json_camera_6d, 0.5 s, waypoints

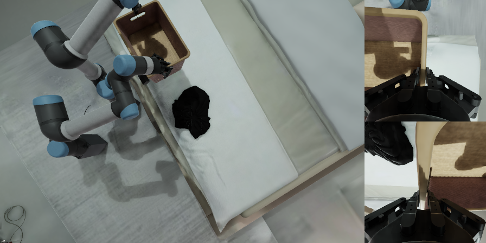R -68 -283 839, 54 -26 80, -51 -86 7, 16. L -253 -595 870, -18 20 96, -51 -86 8, 14. Camera 1587, -1 -8 -100
{"right": {"position": [-0.068, -0.283, 0.839], "rotation": [-0.670, 0.447, 0.592, -0.511, -0.857, 0.068], "gripper": 0.016}, "left": {"position": [-0.253, -0.595, 0.870], "rotation": [-0.844, 0.476, -0.249, -0.508, -0.858, 0.082], "gripper": 0.014}}

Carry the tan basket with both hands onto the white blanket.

{"right": {"position": [-0.075, -0.337, 0.906], "rotation": [-0.675, 0.445, 0.588, -0.506, -0.860, 0.069], "gripper": 0.000}, "left": {"position": [-0.262, -0.653, 0.933], "rotation": [-0.845, 0.476, -0.245, -0.506, -0.859, 0.075], "gripper": 0.000}}
